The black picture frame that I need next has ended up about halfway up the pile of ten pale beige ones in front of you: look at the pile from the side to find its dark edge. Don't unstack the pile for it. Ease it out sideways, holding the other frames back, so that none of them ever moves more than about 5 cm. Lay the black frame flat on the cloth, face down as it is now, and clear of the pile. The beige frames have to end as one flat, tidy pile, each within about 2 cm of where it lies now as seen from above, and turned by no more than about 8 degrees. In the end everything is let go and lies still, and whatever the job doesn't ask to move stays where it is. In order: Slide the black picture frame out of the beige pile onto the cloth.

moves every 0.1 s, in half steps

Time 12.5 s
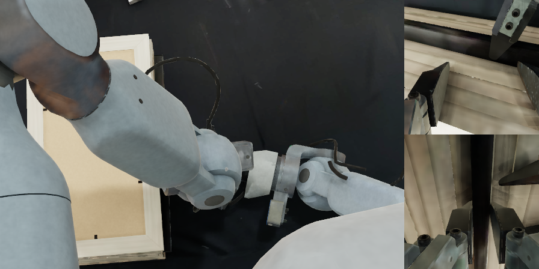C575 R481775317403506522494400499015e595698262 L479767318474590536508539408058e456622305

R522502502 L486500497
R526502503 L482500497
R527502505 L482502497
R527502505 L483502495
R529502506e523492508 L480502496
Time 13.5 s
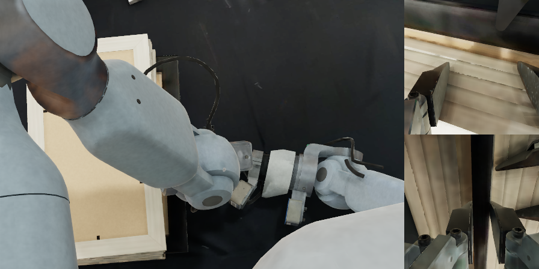C575 R489775317402505521494400499015e600696264 L479767318475590536508539408058e456622305

R533504510 L483502495
R533504510 L483502495
R500500500500500500490 L500500500500500500500
R500500500
hold
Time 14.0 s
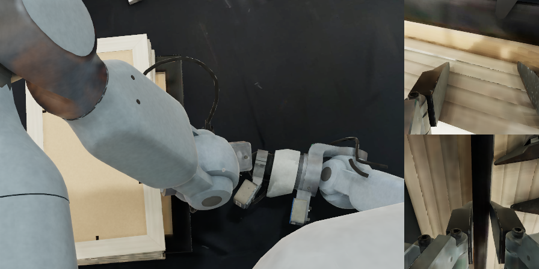C575 R491775317402505521495400499015e601696264 L479767318474590536508539408058e455622305

hold
R502500502 L492500498
R507502507500502498490 L484500497500498502500
R515502507 L486500497
R521502508 L488500498
R529504508 L488500498
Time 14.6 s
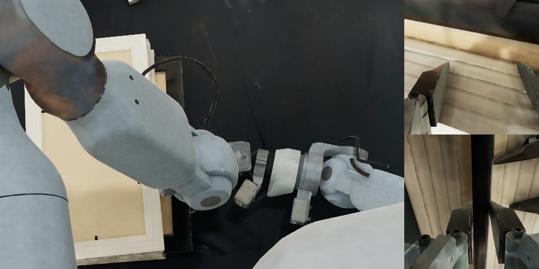C575 R491775317402505521494400499015e602696264 L479767318474590536508539408058e455622305

R533504508 L488500498
R527506507 L490500498
R519508508 L490500498
R517508507 L492500498
R517508507 L492500498
R517508507 L492500498
R517508507 L492500498
R517508507 L492500498
R517508507 L492500498
R509506506500504498514 L492500498
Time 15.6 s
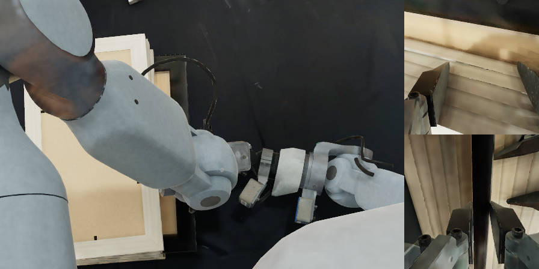C575 R493774317402505521495400499015e603696264 L478767318474590536508539408058e455622305

R501506506500504498513 L492500498
R482504509498502500510 L492500498
R462504505 L494500499
R463506503 L494500499
R471508503 L496500499
